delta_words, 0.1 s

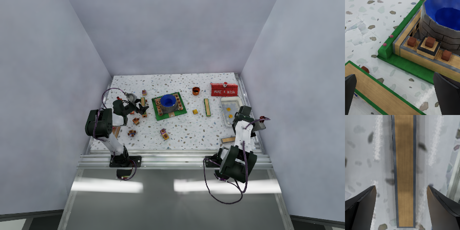R 380 856 354, 51 86 8, 13 1 -99, 57. L -255 837 604, 69 13 72, 72 0 -69, 86. Camera 932, -4 86 51, 100 5 0

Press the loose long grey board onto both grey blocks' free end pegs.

R left 5 down 5 near 5 tipnear 1 ccw 1 tipleft 1 open 1 L right 0 tipaway 0
